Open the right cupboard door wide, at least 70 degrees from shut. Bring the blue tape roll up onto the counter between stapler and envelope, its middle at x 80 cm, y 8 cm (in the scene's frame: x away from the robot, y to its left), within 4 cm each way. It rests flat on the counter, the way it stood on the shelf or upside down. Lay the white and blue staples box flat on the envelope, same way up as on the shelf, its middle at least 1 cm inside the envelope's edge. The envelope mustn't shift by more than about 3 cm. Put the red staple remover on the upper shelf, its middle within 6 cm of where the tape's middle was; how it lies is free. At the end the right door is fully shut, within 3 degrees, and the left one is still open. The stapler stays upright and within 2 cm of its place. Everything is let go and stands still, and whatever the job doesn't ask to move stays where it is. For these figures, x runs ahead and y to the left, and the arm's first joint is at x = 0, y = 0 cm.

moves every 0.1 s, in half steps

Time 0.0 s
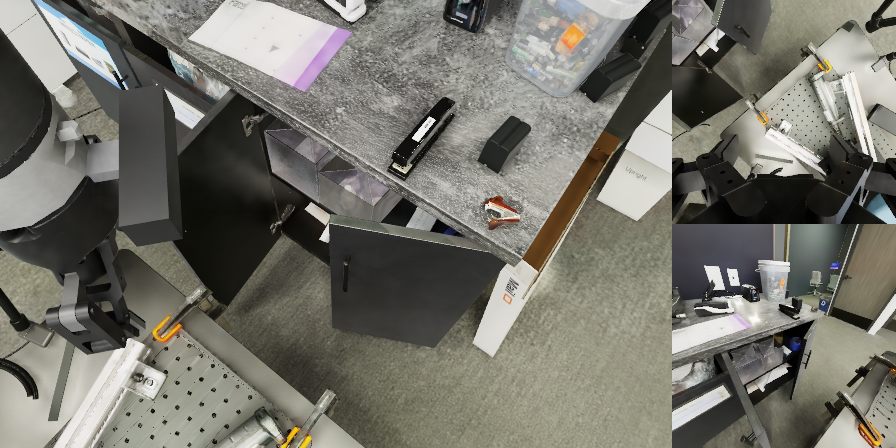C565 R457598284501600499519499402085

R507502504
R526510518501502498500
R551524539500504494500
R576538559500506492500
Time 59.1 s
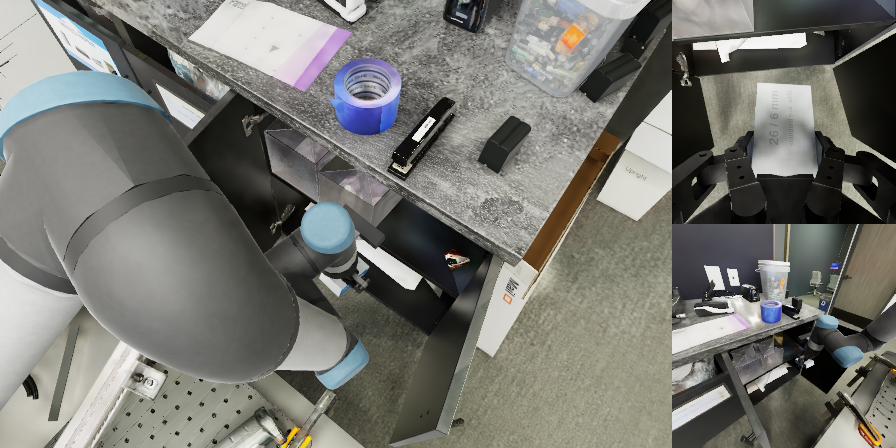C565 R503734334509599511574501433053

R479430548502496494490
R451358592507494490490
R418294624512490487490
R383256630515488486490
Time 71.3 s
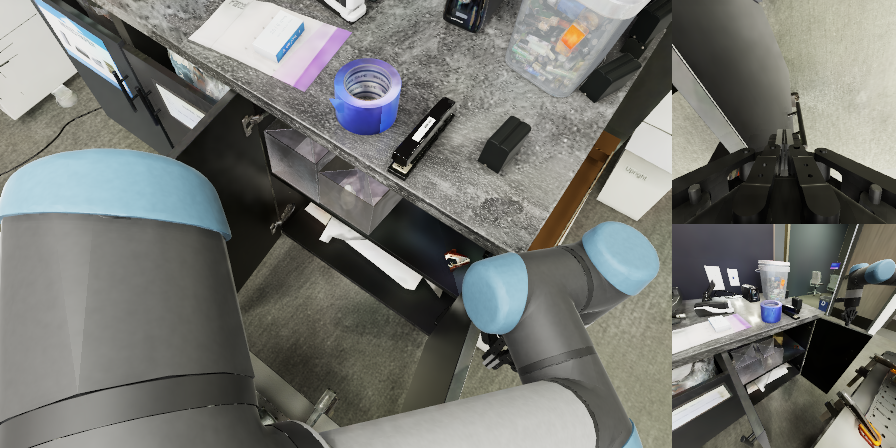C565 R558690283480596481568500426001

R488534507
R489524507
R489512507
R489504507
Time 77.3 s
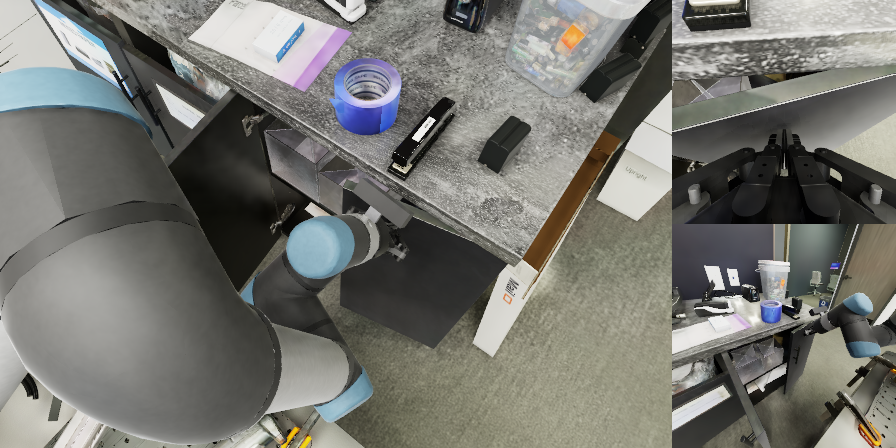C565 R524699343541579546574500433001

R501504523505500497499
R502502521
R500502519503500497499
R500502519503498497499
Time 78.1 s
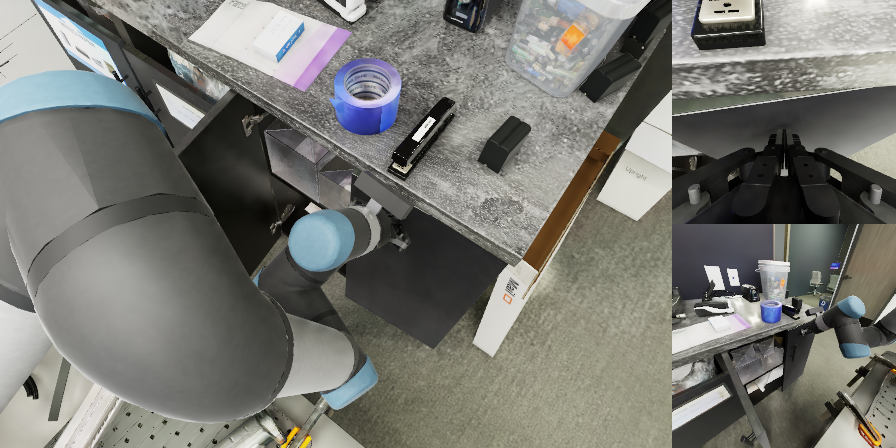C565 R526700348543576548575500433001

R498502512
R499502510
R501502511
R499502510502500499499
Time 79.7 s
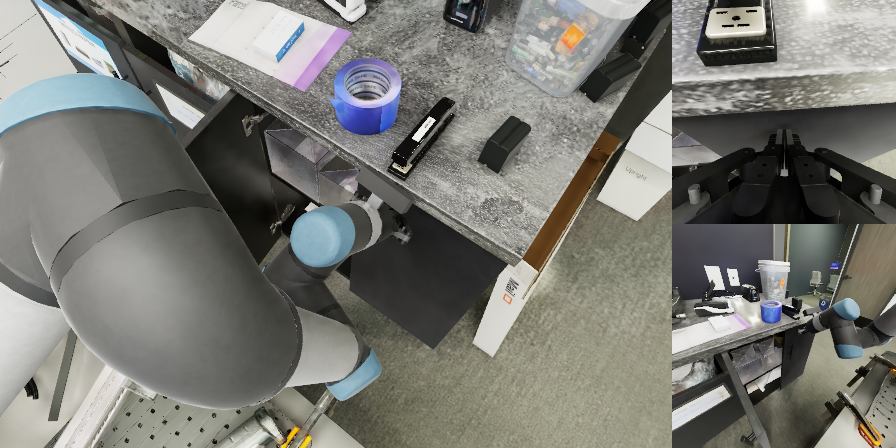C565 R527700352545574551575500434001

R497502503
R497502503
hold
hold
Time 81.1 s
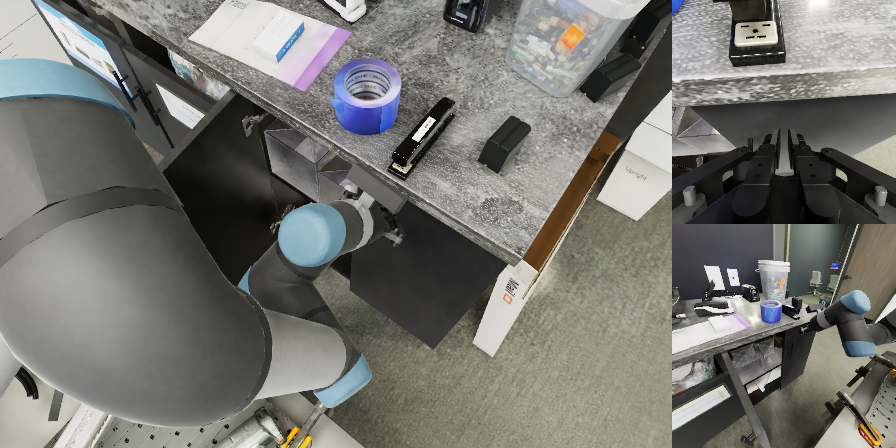C565 R522694349542576549575500434016

R496464486495500503517
R496464486494500505525
R496464486494500505520
R496466484494500505520
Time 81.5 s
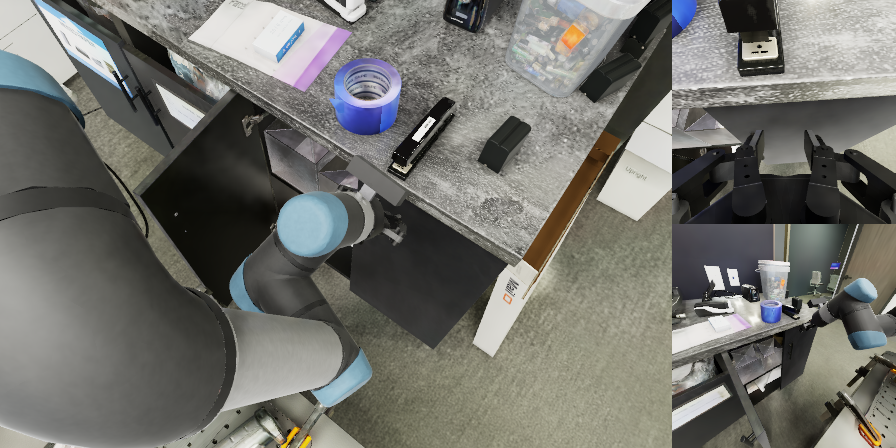C565 R521689347540579546575501434043

R496466484494500505528
R496464484492500506520
R496464486493500504520
R496466486493500504526
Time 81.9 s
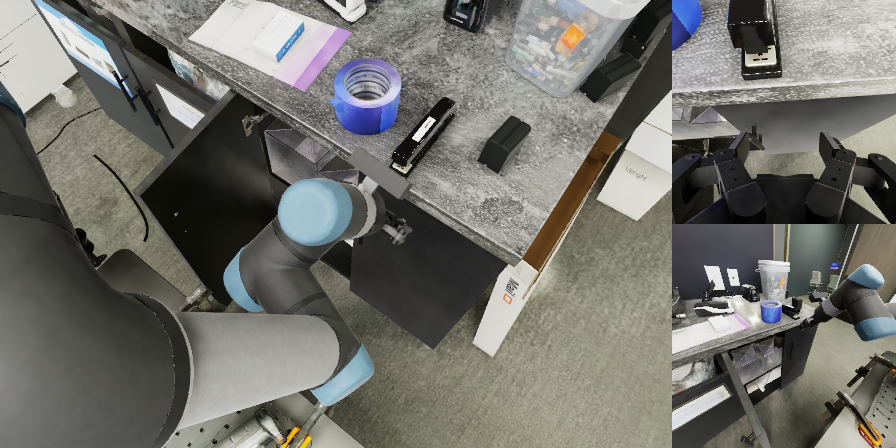C565 R520684344536583542575500434067

R496466486494500505519
R495468488494500505518
R499478491498500501506
R501488496
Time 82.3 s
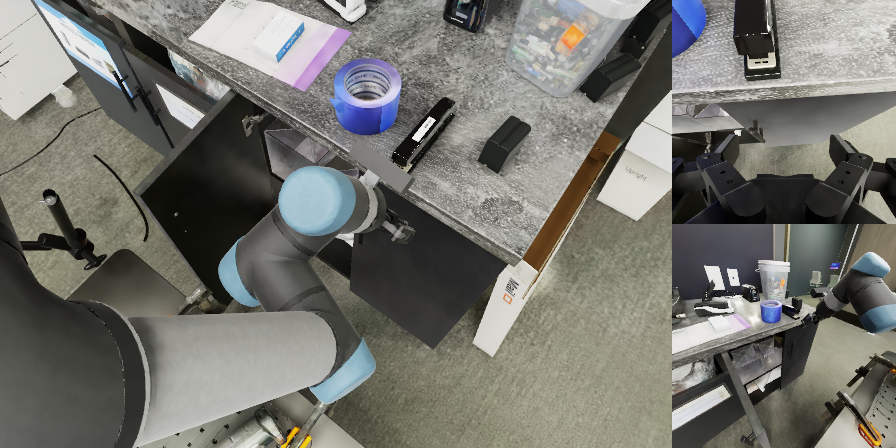C565 R519680343534585540575501434085

R502492499
R502494499
R502494499
R502494499
R502494499
R501496498
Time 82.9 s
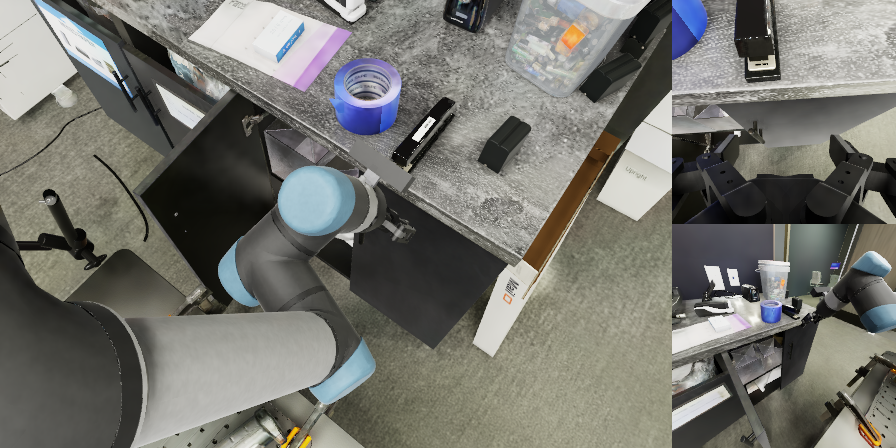C565 R519680343535585540575500434085

hold
hold
hold
hold
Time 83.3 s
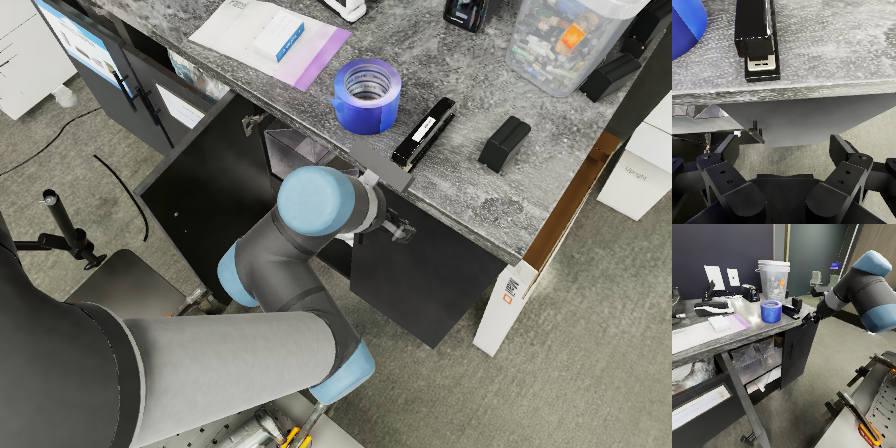C565 R519680343535585540575500434085

hold
hold
hold
hold
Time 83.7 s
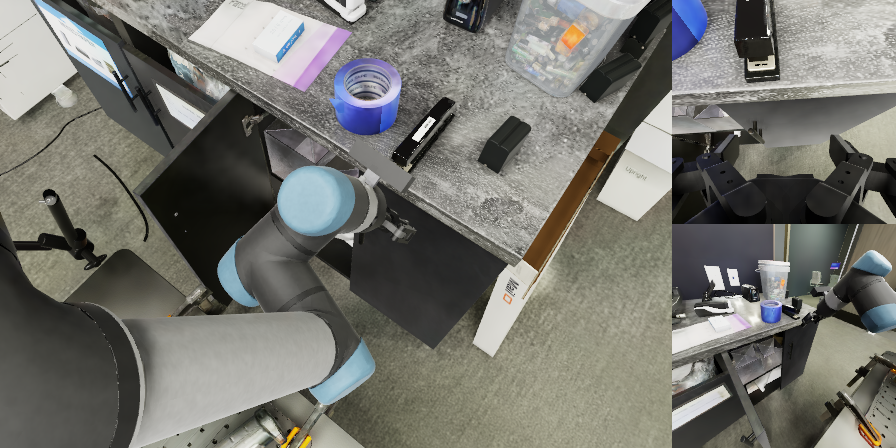C565 R519679343535585540575500434085

hold
hold
hold
hold
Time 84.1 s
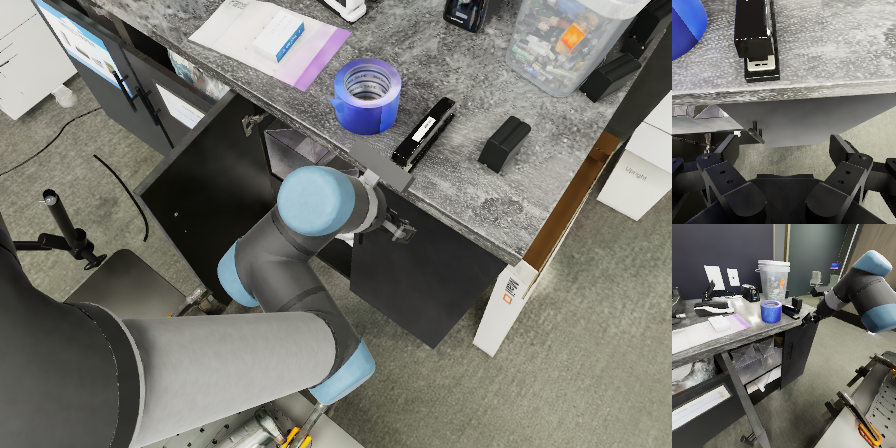C565 R519679343535585540575500434085

done
